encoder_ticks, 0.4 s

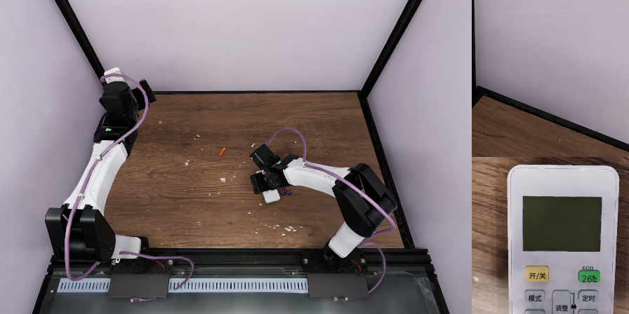R joints 41 94 52 -31 8 24, 267 -107 39, 31 8 -95, 26 -97 1, 81. L joints -2 78 68 -5 -14 -17, 446 329 334, 94 22 -26, 28 -94 21, 96. Camera -177 -1 946, 52 1 -85, 0 -100 -1
2511,3116,2644,1692,2140,2321,81,2025,2935,2818,1986,1885,1851,96

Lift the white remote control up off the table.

2502,3135,2602,1757,2140,2315,80,2025,2935,2818,1986,1885,1851,96
